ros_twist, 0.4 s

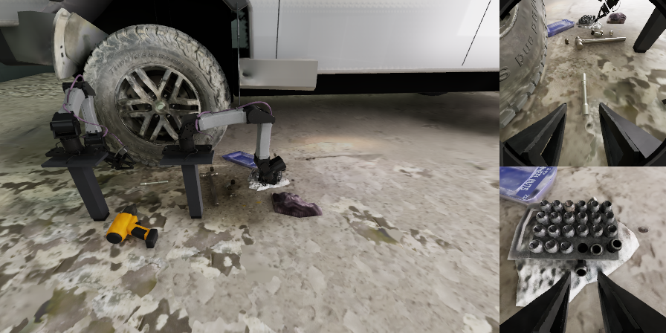R 209 -609 45, 66 -17 -73, -26 -97 -1, 35. L 256 153 140, 10 -85 -52, -99 -11 0, 45. Camera -878 -454 789, 86 -4 -51, -4 -100 0

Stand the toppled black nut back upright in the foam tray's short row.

right_twist: {linear: {x: 0.000, y: 0.001, z: 0.000}, angular: {x: 0.00, y: 0.00, z: 0.00}}
right_gripper: {position: 0.036}
left_twist: {linear: {x: 0.000, y: 0.000, z: 0.000}, angular: {x: 0.00, y: 0.00, z: 0.00}}
left_gripper: {position: 0.045}
